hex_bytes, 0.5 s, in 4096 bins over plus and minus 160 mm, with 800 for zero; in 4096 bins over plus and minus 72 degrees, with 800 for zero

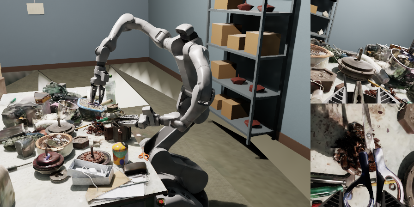R -396 677 1890, -15 96 -23, -75 -26 -60, 50. L -209 734 1700, -98 9 16, 13 -28 95, 39. Base. Camera 859, 0 34 94, 100 0 0

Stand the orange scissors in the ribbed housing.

800800800800800800EBD81580F5F06E377488AA8B800800800
